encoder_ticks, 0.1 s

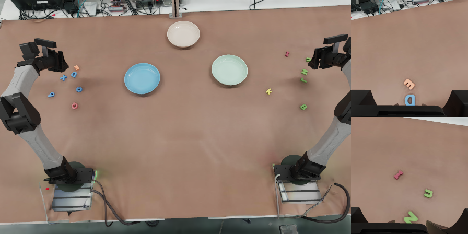R joints -22 127 105 -26 -23 -26, 533 -694 101, 72 12 -68, 20 -98 4, 55. L joints 13 123 102 -25 19 21, 549 612 113, 72 -17 -68, -26 -97 -3, 41. Camera -106 6 1023, 36 2 -93, -1 -100 -3
1794,3489,3240,1752,1787,1751,55,2199,3451,3214,1768,2266,2286,41

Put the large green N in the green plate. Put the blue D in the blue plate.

1789,3516,3227,1756,1773,1742,56,2204,3477,3200,1771,2279,2295,43
